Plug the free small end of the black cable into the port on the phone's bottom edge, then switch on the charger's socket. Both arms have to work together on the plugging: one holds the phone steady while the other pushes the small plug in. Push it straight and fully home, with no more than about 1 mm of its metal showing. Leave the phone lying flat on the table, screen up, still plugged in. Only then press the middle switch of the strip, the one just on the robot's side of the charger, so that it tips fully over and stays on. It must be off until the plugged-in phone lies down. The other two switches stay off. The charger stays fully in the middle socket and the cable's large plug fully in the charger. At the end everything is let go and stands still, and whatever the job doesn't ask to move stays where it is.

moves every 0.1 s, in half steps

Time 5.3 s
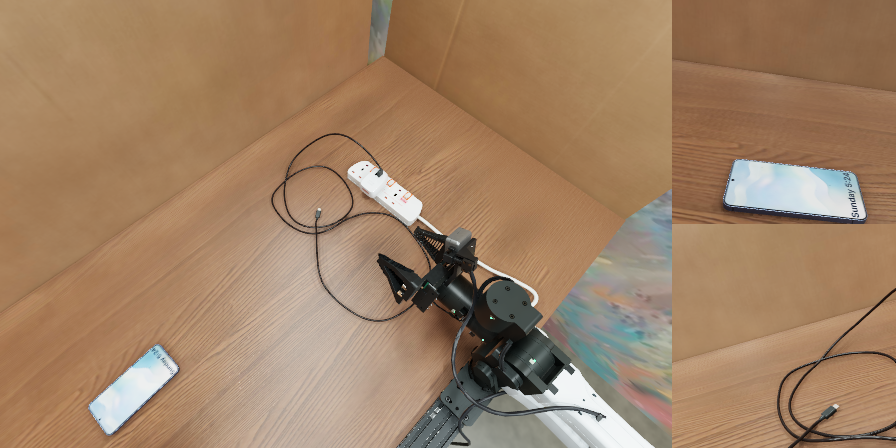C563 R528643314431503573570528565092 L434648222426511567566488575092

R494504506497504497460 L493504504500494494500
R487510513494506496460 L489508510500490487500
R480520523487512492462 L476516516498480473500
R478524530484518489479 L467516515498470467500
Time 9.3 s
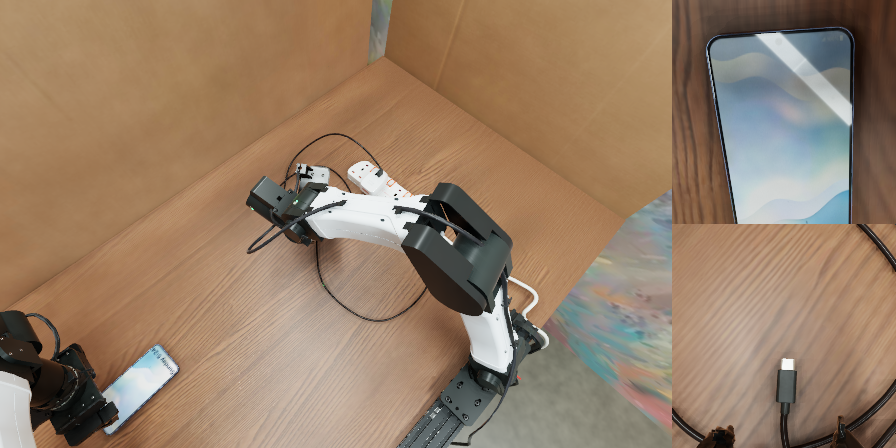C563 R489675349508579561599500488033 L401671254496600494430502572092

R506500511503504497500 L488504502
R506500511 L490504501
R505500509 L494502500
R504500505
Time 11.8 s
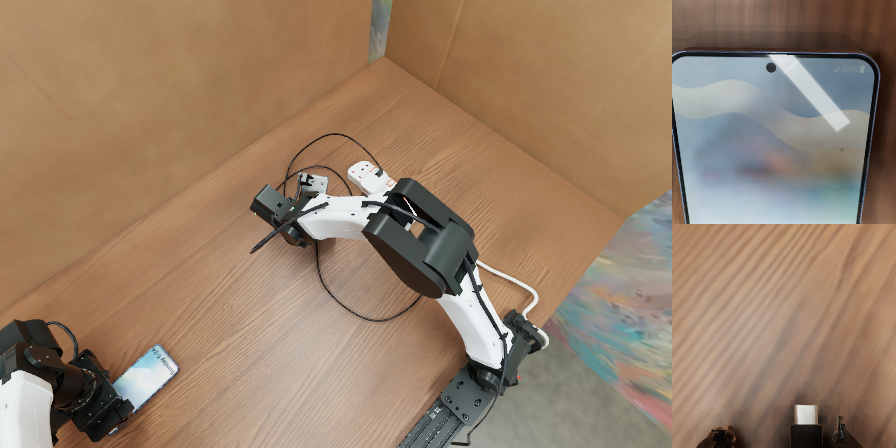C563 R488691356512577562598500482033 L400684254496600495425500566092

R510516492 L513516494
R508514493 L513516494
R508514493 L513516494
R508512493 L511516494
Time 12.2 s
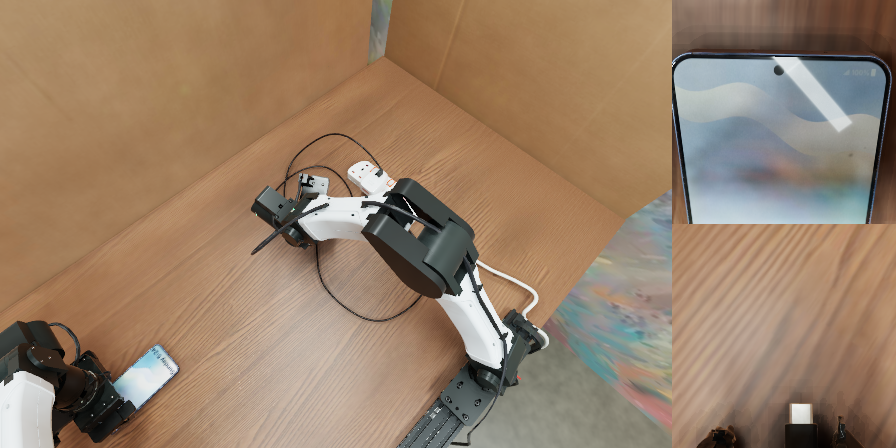C563 R489692356512577563598500482033 L400685253497600494425501566092

R506510494 L509510497
R506510492 L504504499
R506510492 L504502499
R503510491
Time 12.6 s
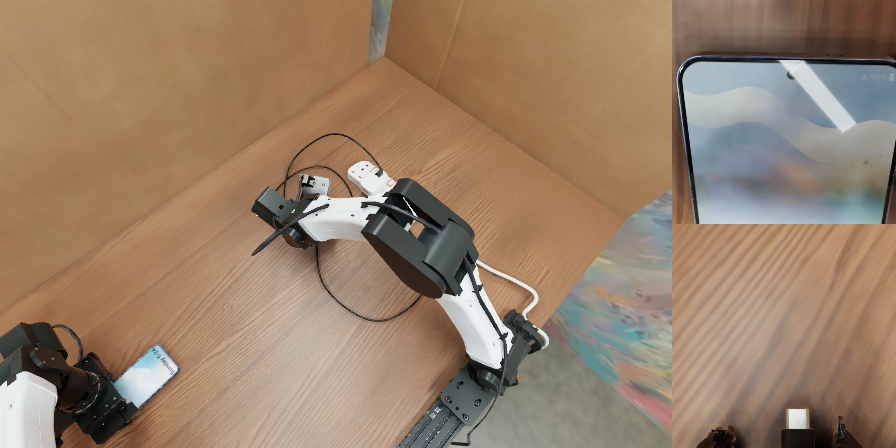C563 R489692356512576564598500481033 L401686253497600493425502566092

R503510491
R503508491
R503510491
R503508491
R500508494
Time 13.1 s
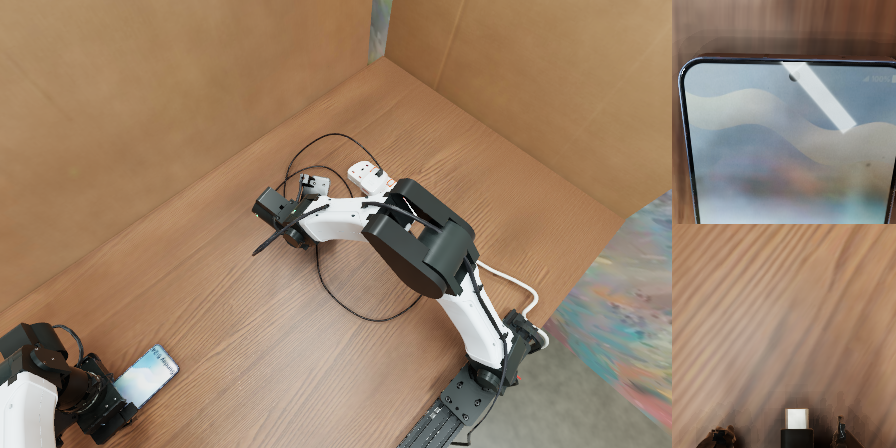C563 R489692356512576564598500481033 L401686253497600493425502566092

R500508494
R500506494
R500508494
R500508494
R500506494
R500506494
R501506496
R501506496
R501506496
R501506496
R501506496
R501506496
R501506496
R501506496
R501504496
R501508496
R501510496
R501510496
R501510496
R501510496
R501510496
R501510496
R501510496
R501510496
R501510496
R501510496
R501510496
R501510496
R501510496
R501510496
R501510496496500499468 L498508501
R501508496496500499468 L499516503
R501508496497500499490 L501520502
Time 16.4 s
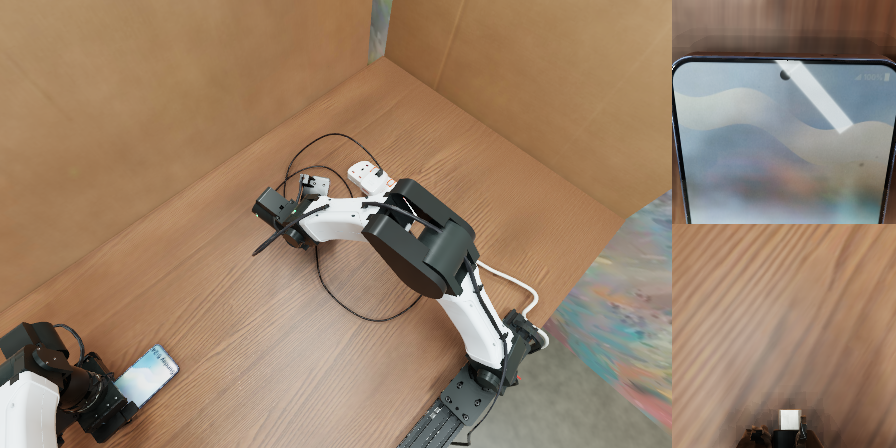C563 R489692356512576564598500481010 L400687253496600494425501566092

R501506496497500499491 L502518499
R501506496497500499491 L503520501
R501506497497500499491 L503524501
R501504497 L503530501
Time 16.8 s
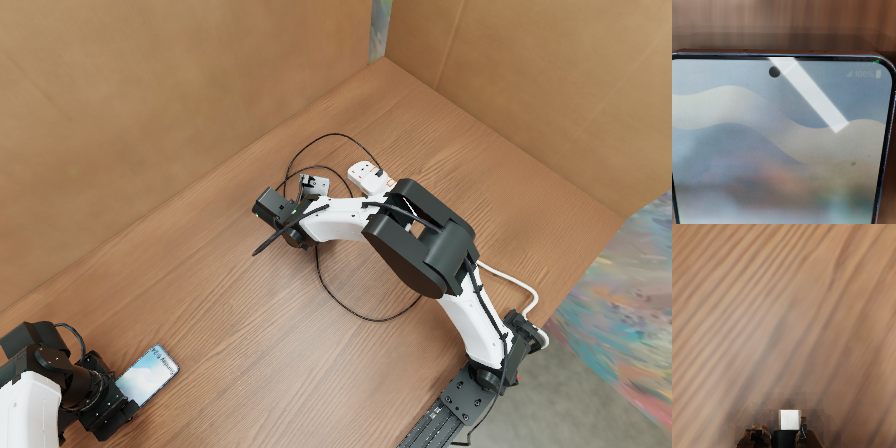C563 R489692356512576564598500481010 L400687254495600495425499566092

R501504496 L506534498496502495500
R501504496 L507532496496500495500
R501504497 L507530496494500494500
R501504497 L505526496494500496500
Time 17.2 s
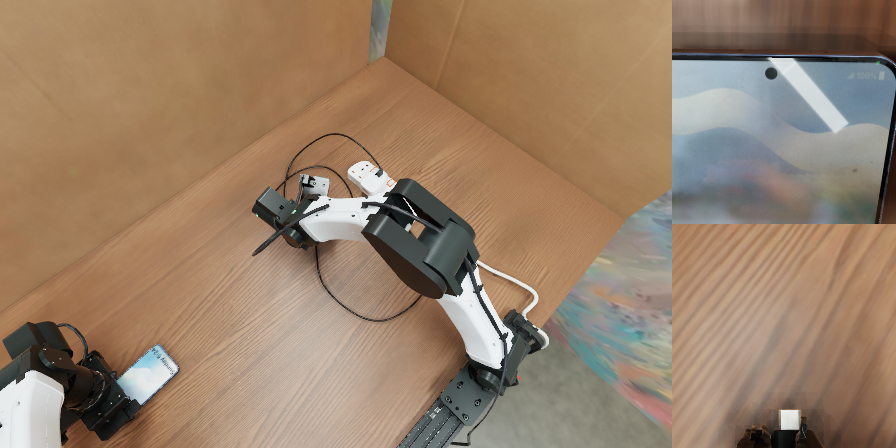C563 R489692356512576564598500481010 L400689254495600495425500566092

R501504496 L505524496496500495500
R501504497 L503518497
R501504497 L503518497
R501504496 L503516497
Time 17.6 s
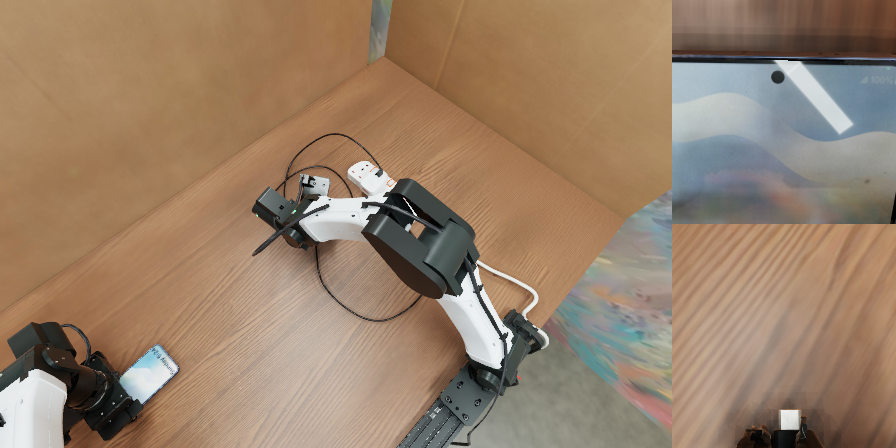C563 R489692356512576564598500481010 L401691254496600494425502566092

R501504496 L500510500
R501504496
R501504497
R501504497 L497496503
R501504496 L497496503
R501504496 L497496503
R501504497 L497496503
R501504497 L497496503
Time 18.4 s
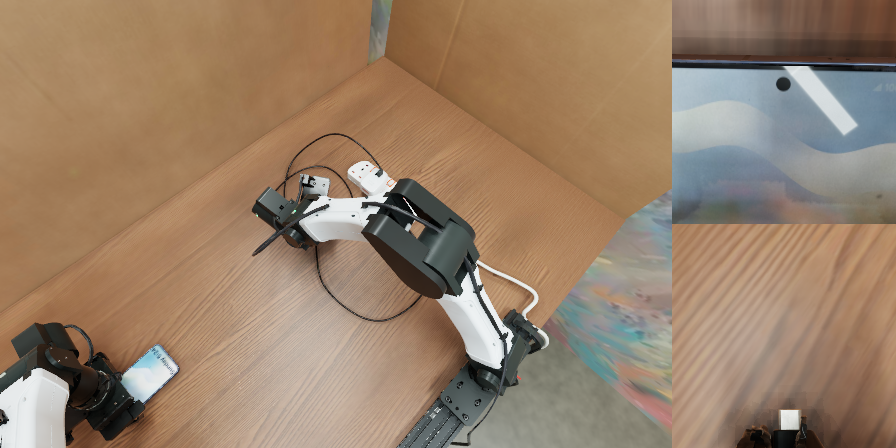C563 R489692356512576564598500481010 L401692254497600493425502566092

R501504497 L497498503
R501504496
R501504496
R501504496
R501504497
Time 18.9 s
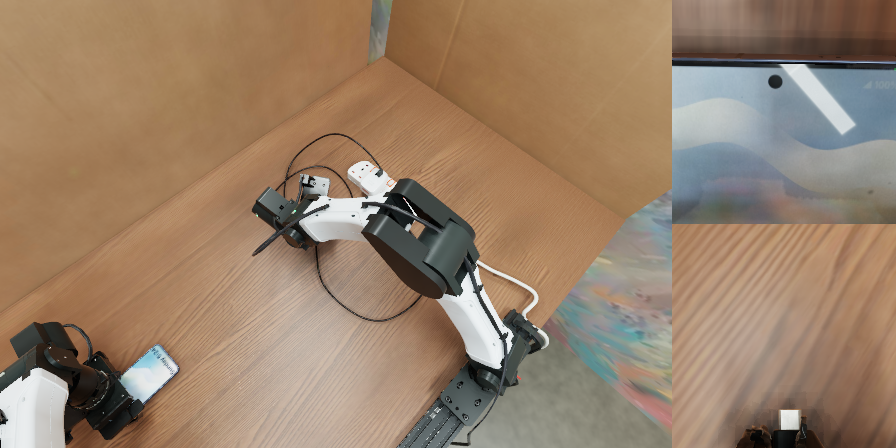C563 R489692356512576564598500481010 L401691254497600493425502566092

R501478497497494499491 L502500499500500500477
R499454496497490499491 L502500499500500500477
R493426492498478501491 L501500497500500500488
R480400492502468506491 L501500497500500500494
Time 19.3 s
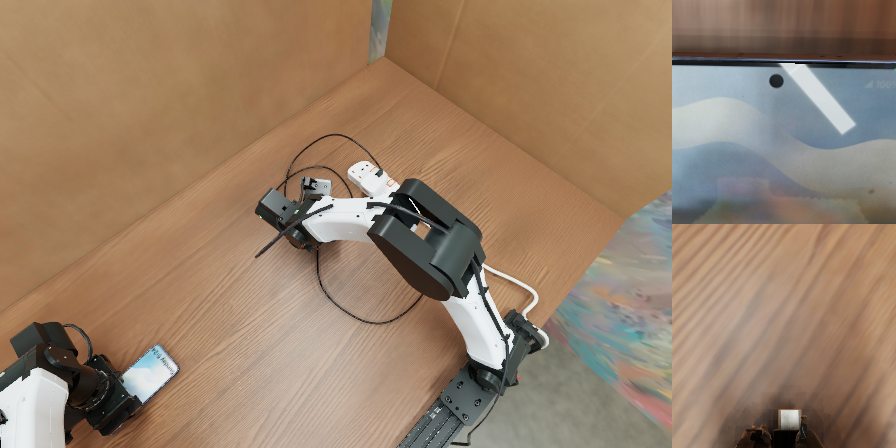C563 R492691352511580559599495488010 L401691254497600494425502566075

R472384497507466508491 L501500497500500500494
R455380485512462511491 L502500499499500498494
R444386470516458511491 L502500499499500498504
R449408473516464511491
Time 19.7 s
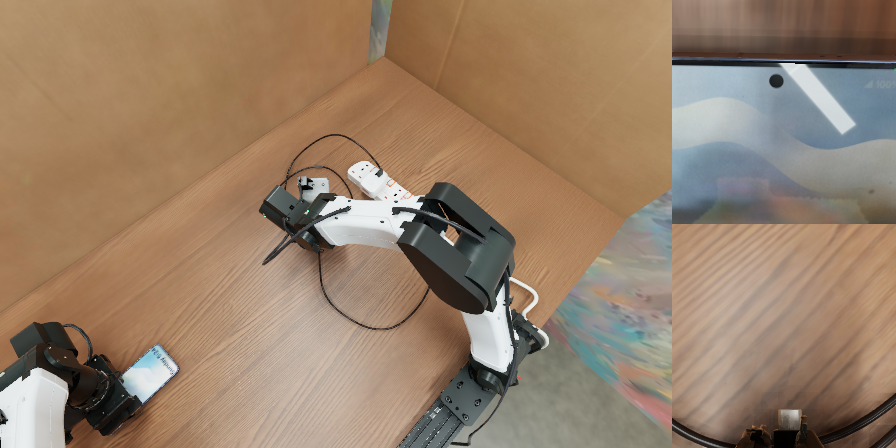C563 R490684346501583556600495506010 L401691254497600494425502566075

R437420464517466513491 L501490502
R438426457517468513491 L501478502
R434428448517466513491 L501468502
R429426443518466515491 L496462506503506503500
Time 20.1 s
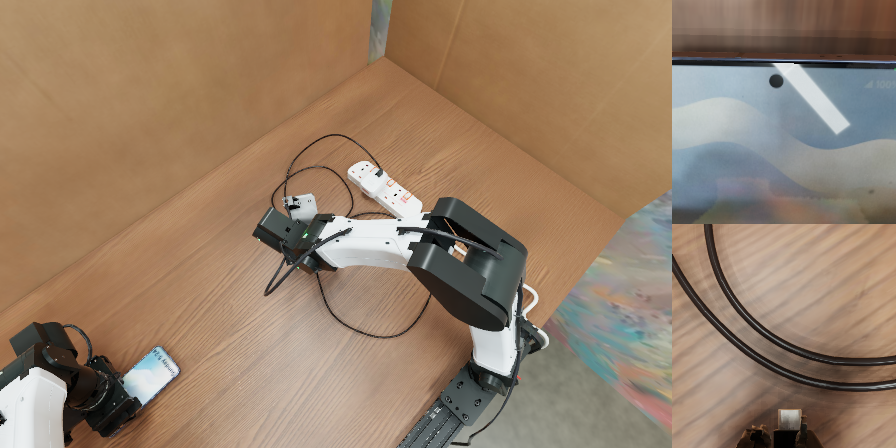C563 R485683334491583555597494525010 L402690253499600492425504566075

R429424443516466518491 L492460507504512505500
R429426443516466518491 L492454507504518505500
R441426467516478518491 L490456508504516505500
R440426465516478518491 L489456510506520506500
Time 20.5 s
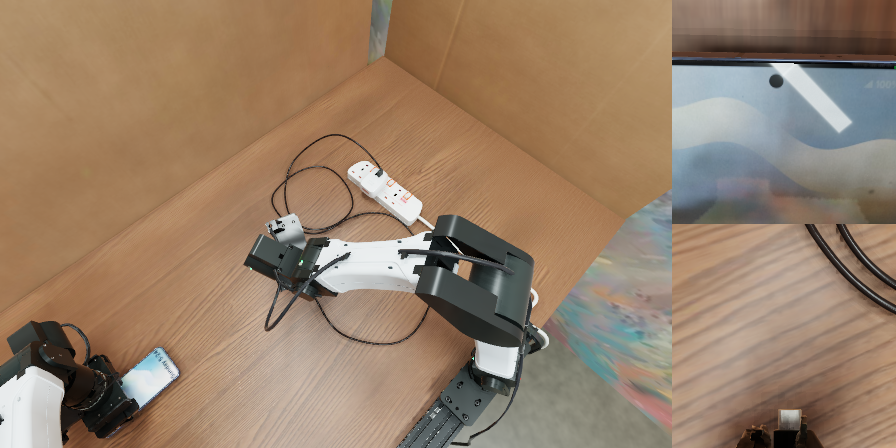C563 R479683323482583552591495541010 L402689253499600491429506570075

R438428459514476518491 L488456508507526508500
R431426443515470520491 L490454508504532507500
R437426464515478520491 L492454507505526509500
R439426461513478521491 L490454508507528508500
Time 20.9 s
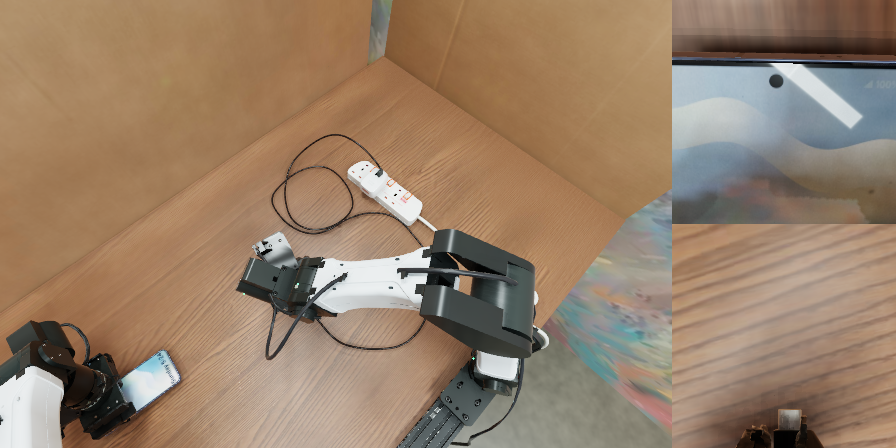C563 R474683313475584549585495553010 L402689253500600491437506577075

R435428456513476521491 L490456508507530508500
R427428440513470521491 L490456508507534508500
R438428457511476522491 L491458505507526508500
R439428457511476522491 L493458504507528508500
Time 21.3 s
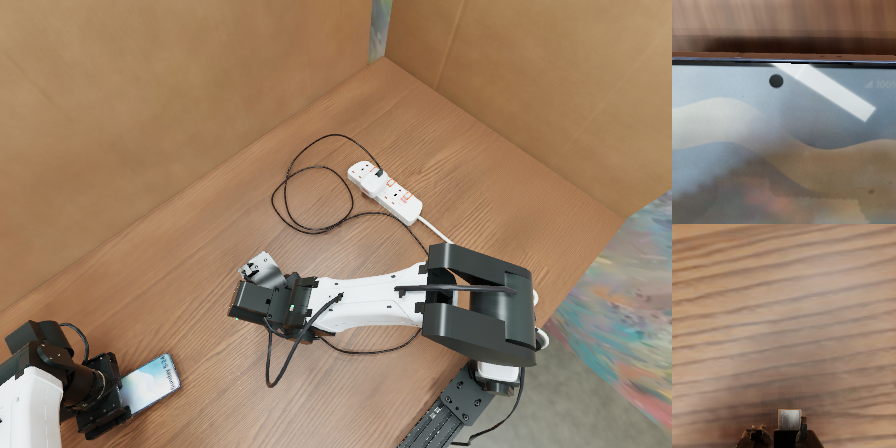C563 R469683303468584544576496564010 L401688254499600492448506585075

R436426452511476522491 L493460504505530509500
R426426434512470523491 L496462501505534509500
R434426454510478524491 L496466501504526507500
R432426455509478522491 L497466499504528507500
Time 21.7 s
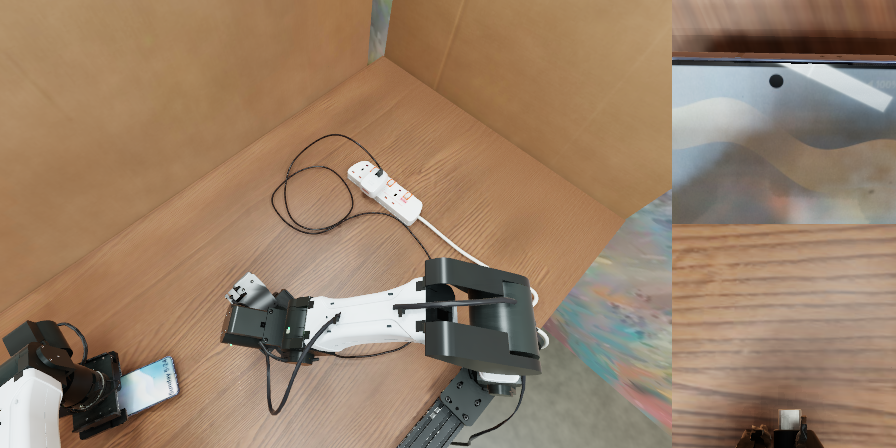C563 R465683293461584539567496574010 L401688254497600494459505591075

R431428449509476522491 L498464501504530507500
R419426432508470523491 L498464501504534507500
R425426451508476525491 L496464501504526507500
R420428450506476525491 L496464501504528507500
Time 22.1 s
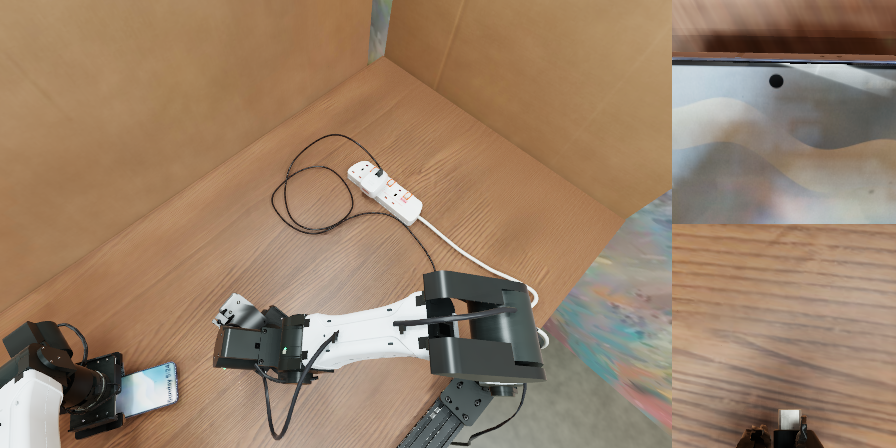C563 R461682284456583533556497583010 L401688254497600494471505595075

R420436444508474523491 L496466501504530507500
R412436426506470523491 L496466501504534507500
R422438443505478522491 L498464501504526507500
R423440445505474522491 L498470501504524507500
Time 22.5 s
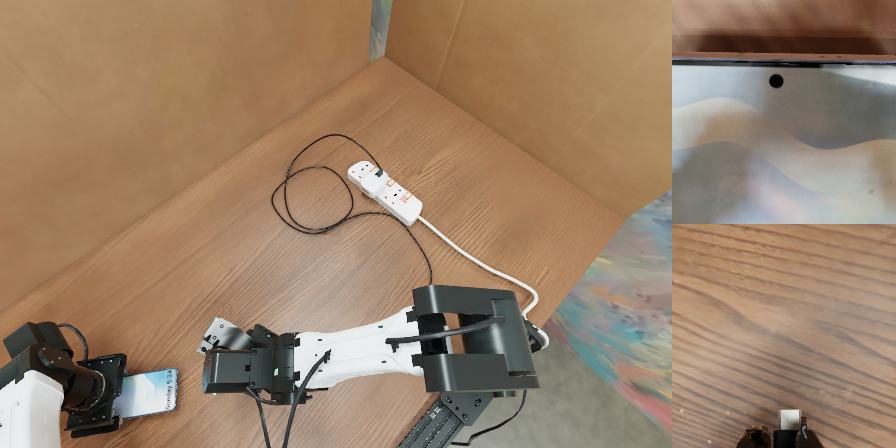C563 R455682274451583525543498590010 L401688254497600495483505598075

R417442441505470522491 L496474501504524507500
R416442437505470522491 L496478501504522507500
R412454432503462522491 L498484501504518507500
R410462439504460524491 L497490499504512507500
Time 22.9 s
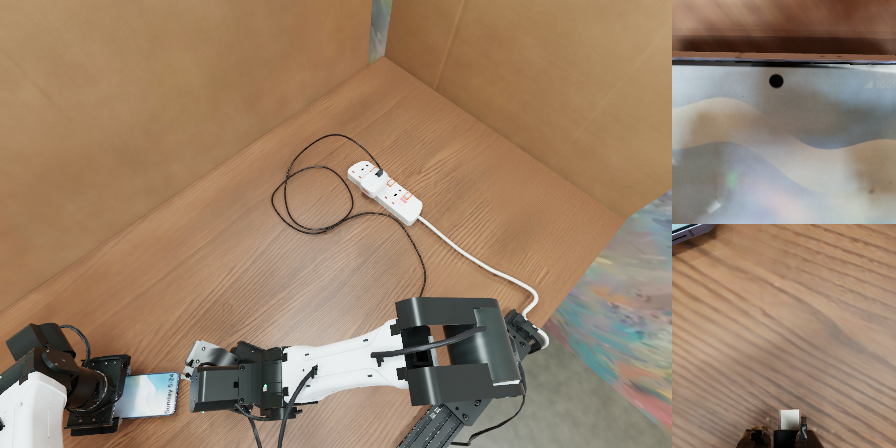C563 R449684265447583516528499596010 L401690254495600496491504600075

R422460454503466522491 L499486498504508505500
R428468467504468520491 L497484499504504505500
R427466478503470522491 L498486501504504505500
R427466484503472522491 L498490501504504505500
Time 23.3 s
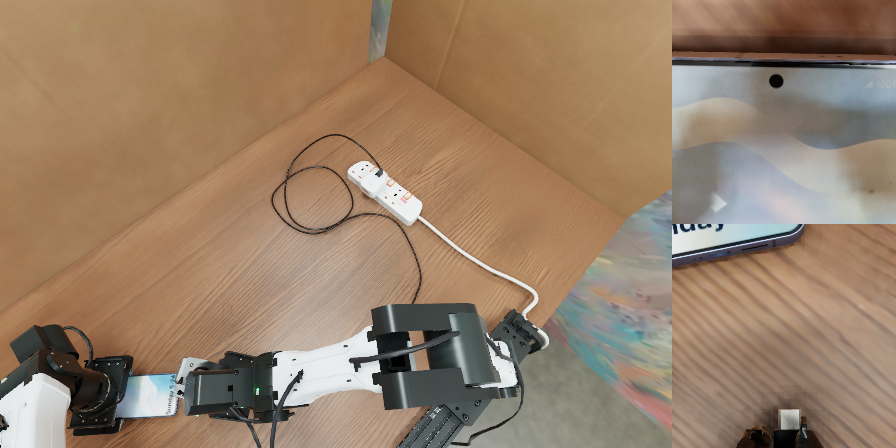C563 R445689260445583506512500599010 L401691255495600497492503600075

R436466490502476520491 L499490498
R436456496503482522491 L503490495
R435450502503486522491 L504492494
R439454506503488522491 L504496494
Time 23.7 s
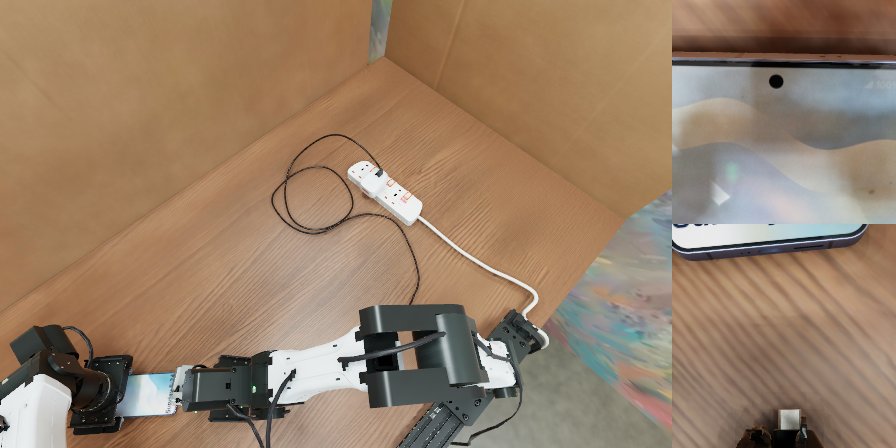C563 R443691258444583500501501600010 L400691255494600498492502600075

R441460505502490520491 L504498494
R443466506502490520491 L504500494
R446470507504492518491 L504502494
R452470507503494516491 L504504494
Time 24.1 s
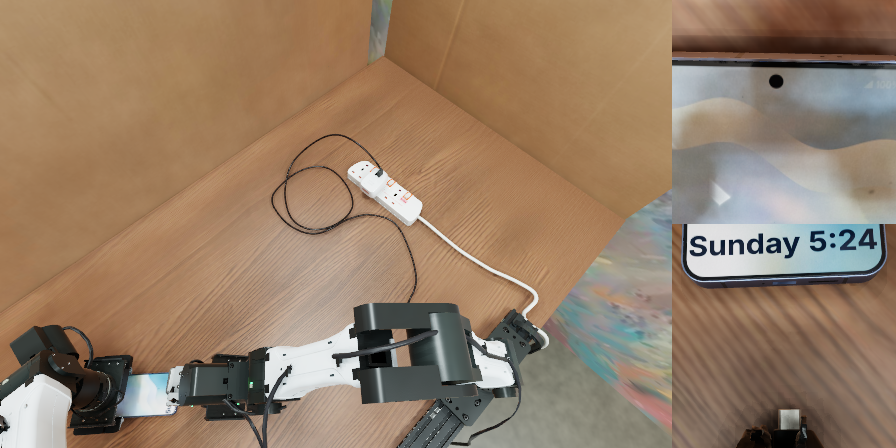C563 R440691257442581496496502600010 L400691255493600498493502600075

R458470507502496514491 L504504492
R461470509502500514491 L504504492
R463470508504500513491 L504504494
R463470508504502513491 L504504494
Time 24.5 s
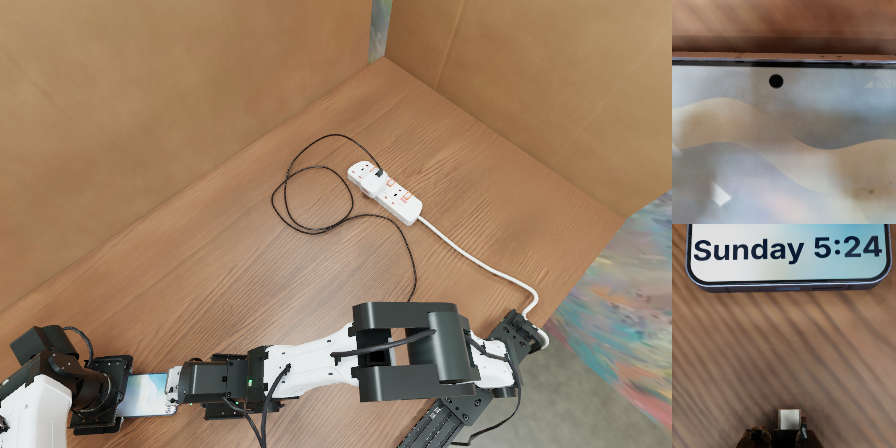C563 R439691257441581495494502600010 L400691255493600498493501600075

R463470508504502513491 L504504494
R467472509504502511491 L504504494
R476472510503502509491 L504504494
R480472509503502509491 L504504494
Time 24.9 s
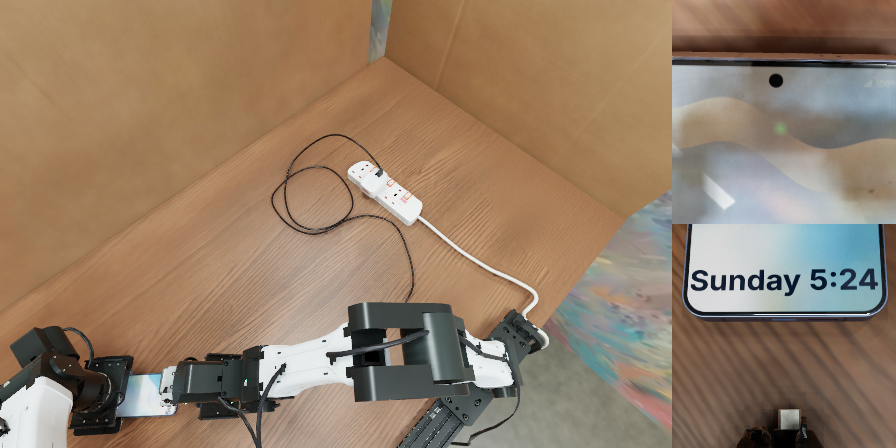C563 R437691258440579495493501600010 L400691255492600499494501600075

R485476505501502508491 L503504495
R491482503 L503504495
R495486504 L503504495
R497488503 L503504495
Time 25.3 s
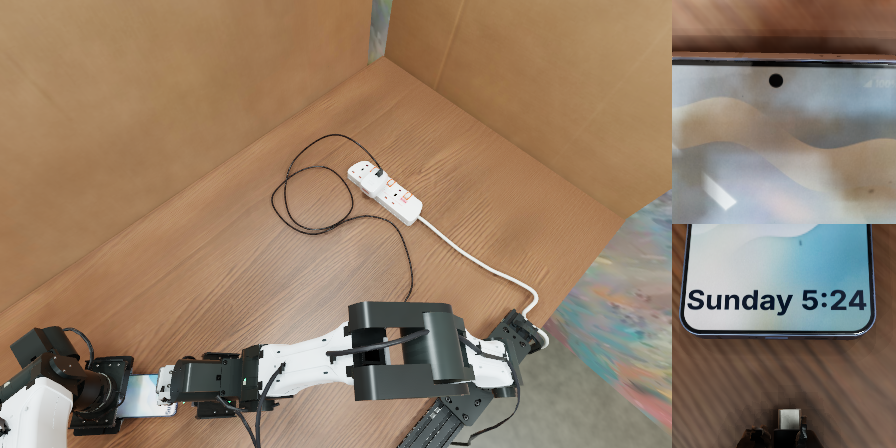C563 R436690258438578495494501600010 L401691255492600499494501600075

R497488503 L503504497
R496488501 L503502497
R498488501 L503502497
R498490501 L501502496
R497490499 L501502496
R497490499
R497490499
R497490499
R498492501
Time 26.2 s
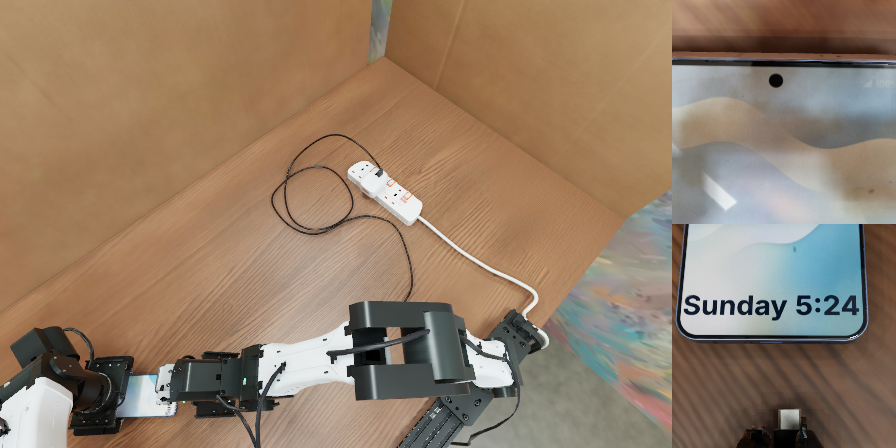C563 R435689258438578496494501600010 L401691255492600499495501600075

R500494500
hold
hold
hold
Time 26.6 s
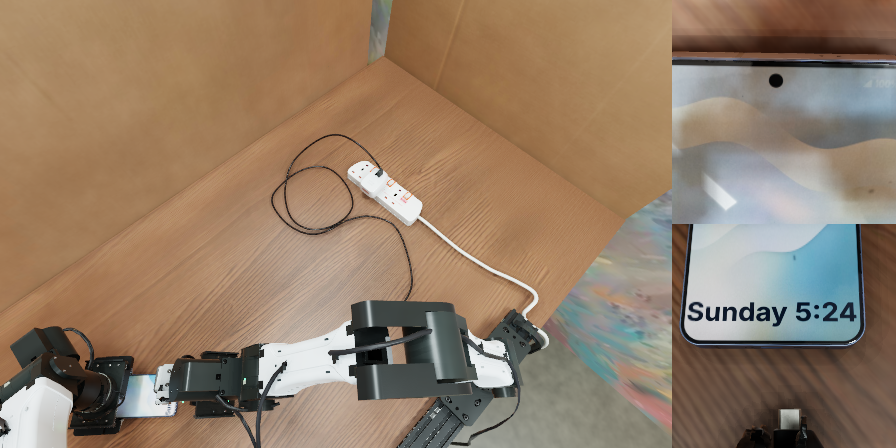C563 R435688258437578496494501600010 L401691255492600499495501600075

hold
R497508491500502506491
R494514483499506511491
R504522486499506504491
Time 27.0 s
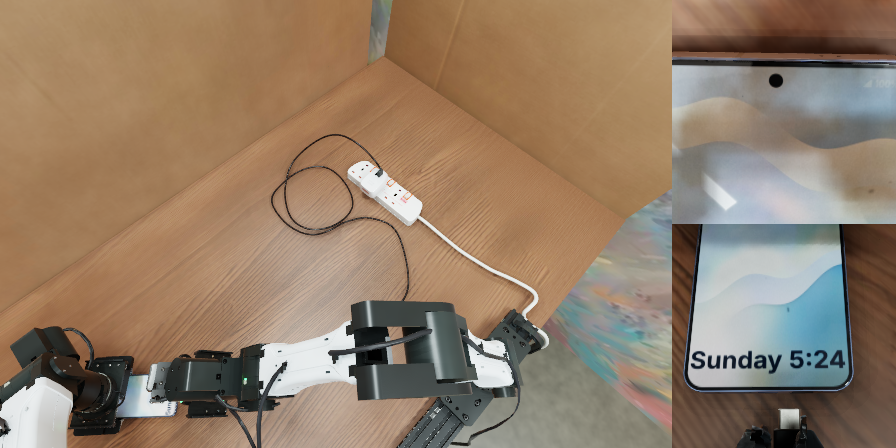C563 R431685259430572497496501600010 L401691255492600499495501600075

R515544487500504494491
R512548485501500491491
R511548484501498491491
R507552483501498489491
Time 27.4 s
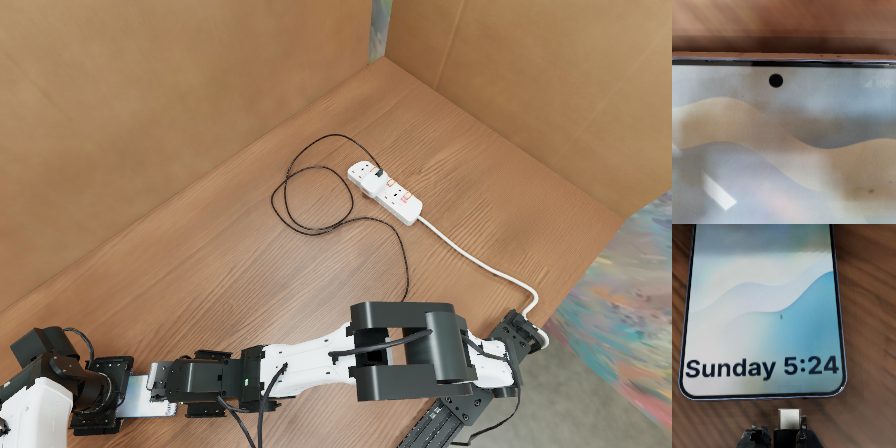C563 R431684259429571498498500600010 L401691255492600499495501600075

R503556482501498489491
R503556482501498489491
R501556483501498489491
R498554482501498489491
